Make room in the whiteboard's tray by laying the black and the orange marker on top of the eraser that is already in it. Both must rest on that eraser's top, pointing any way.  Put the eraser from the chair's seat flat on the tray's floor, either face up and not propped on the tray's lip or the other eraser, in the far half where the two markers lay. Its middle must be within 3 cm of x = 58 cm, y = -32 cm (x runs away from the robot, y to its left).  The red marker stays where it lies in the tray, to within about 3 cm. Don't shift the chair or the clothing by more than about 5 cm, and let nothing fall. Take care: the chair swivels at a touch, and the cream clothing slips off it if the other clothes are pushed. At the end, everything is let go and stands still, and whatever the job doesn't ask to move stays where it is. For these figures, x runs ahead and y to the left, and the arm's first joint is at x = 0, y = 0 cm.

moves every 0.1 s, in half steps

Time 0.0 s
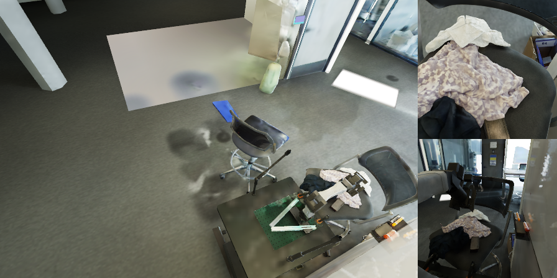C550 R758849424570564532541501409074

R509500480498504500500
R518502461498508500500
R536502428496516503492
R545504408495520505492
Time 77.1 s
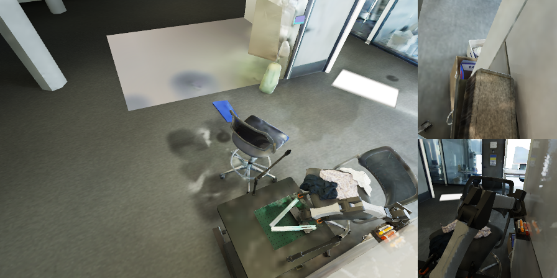C550 R835878372583554515536469412057

hold
R500480500499500496500
R498462500499500494500
R494430501498500488500
R492400499497500482500
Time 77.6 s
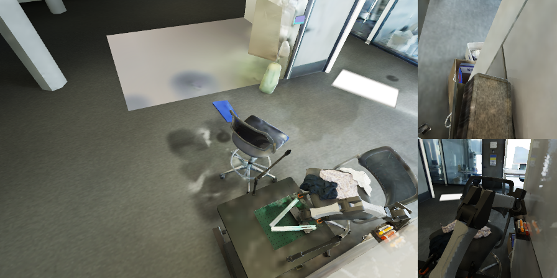C550 R835874372584551515535468412057

R473388498498502484500
R457394496499502492500
R436424491501506506500
R425450487500508514500
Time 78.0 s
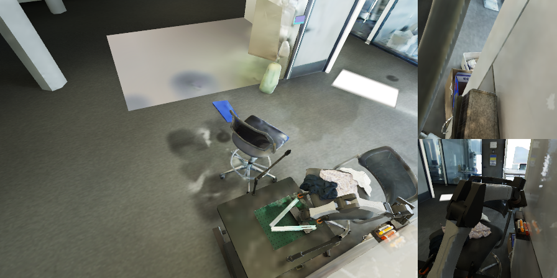C550 R828858373586549515534467412057

R420466481501508518500
R444478480500508514500
R448478477500510512500
R448480473498510514500
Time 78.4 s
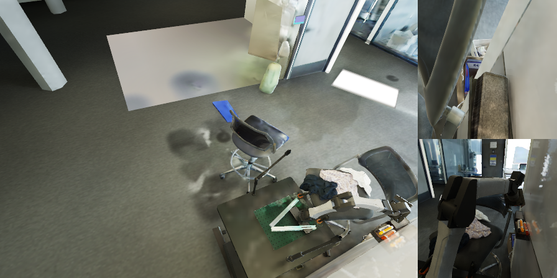C550 R817855375580558515537472412057

R447474469498512512500
R457464466497512507500
R465460467496512503500
R471462468496510501500
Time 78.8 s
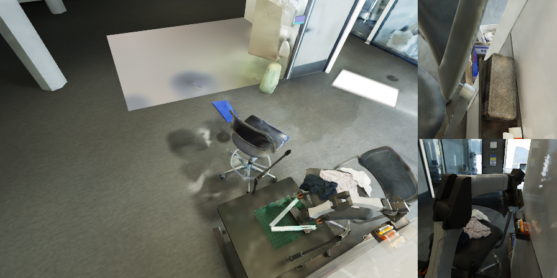C550 R810854374575564515538476411057

R479464471496510501500
R481468470496510499500
R485466470496510499500
R485462470495510497500
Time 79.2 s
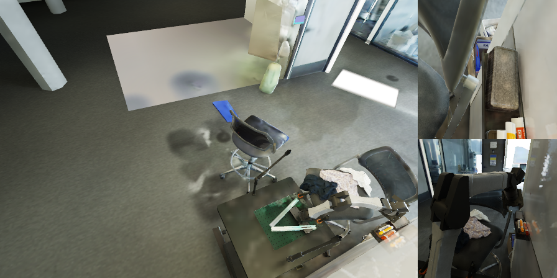C550 R806854374573567515539477411057

R483462470496510499500
R489460469495510497500
R496462470495510495500
R500462472495508493500
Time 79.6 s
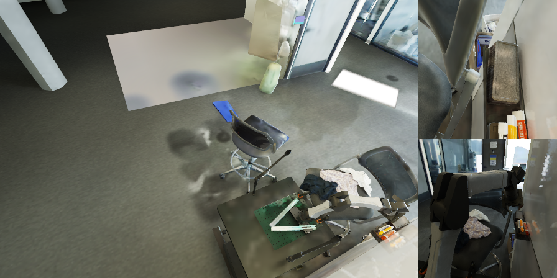C550 R804853373572568514538478410057

R500464474495508493500
R500466474495508493500
R500466474495508493500
R501470478495508493500
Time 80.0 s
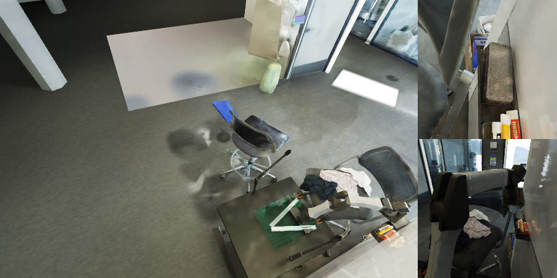C550 R804850371573567512536476410057

R500482486497504496500
R499494494
hold
R500506500
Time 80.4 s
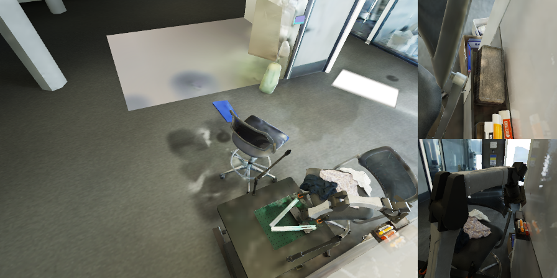C550 R804848370575566510534475409057

R500506500
R502506500
R502506500
R502504502
R502504502
R502504502
R502506502
R502506500
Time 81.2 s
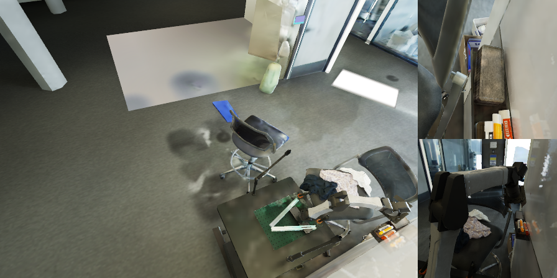C550 R804848370575566510534475409057

R502506500
R502506500
R502506500
R502506500
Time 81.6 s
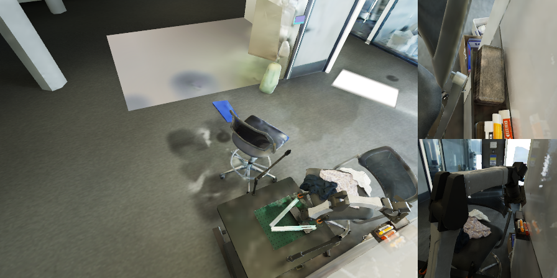C550 R804848370575566510534475409057

R502506500
R502506500
R502504500
R502506500
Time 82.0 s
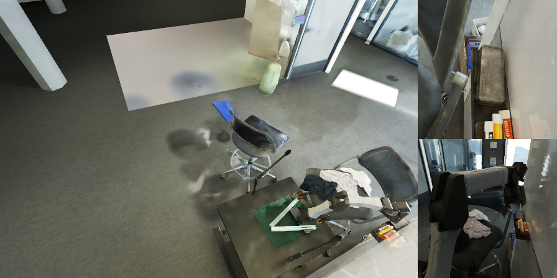C550 R804848370575566510534475409057

R502506500
R502506500
done
